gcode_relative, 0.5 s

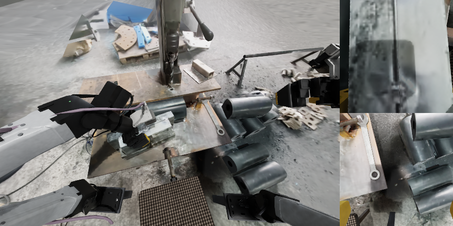R 277 -349 319, 51 2 -86, 3 -100 0, 94. L 234 132 152, 21 -44 -87, -89 -45 2, 74. Camera 45 16 560, 57 3 -82, 4 -100 0

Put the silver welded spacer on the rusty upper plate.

T2 G91 G1 X-10.7 Y26.2 Z30.8 A0.2 B0.0 C1.1 S33.7
